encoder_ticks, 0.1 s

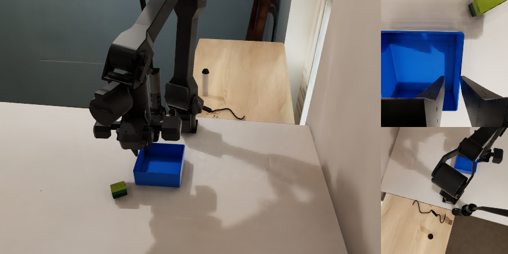R joints -23 80 50 -63 1 -25, 189 -83 58, -4 1 -100, 3 -100 -1, 19. Camera 823 89 581, -82 -7 -57, -9 100 0
1786,2957,2622,1335,2056,1765,19

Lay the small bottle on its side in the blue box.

1896,2939,2658,1254,2068,1800,24
